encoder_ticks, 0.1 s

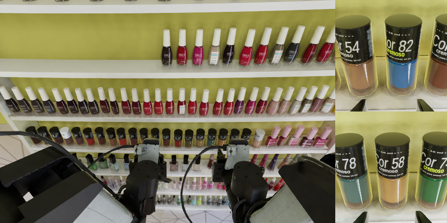R joints 16 112 27 74 15 2, 430 -174 31, 98 0 -18, 0 -100 1, 32. L joints -36 119 41 64 -36 -7, 432 55 26, 98 0 -18, 0 -100 -1, 33. Camera 50 -14 505, 77 3 -63, 3 -100 -1
2225,3325,2360,2890,2223,2075,32,1634,3396,2516,2778,1643,1966,33

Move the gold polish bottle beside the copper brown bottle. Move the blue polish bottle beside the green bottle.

2227,3328,2363,2894,2226,2079,32,1634,3398,2522,2780,1640,1969,32
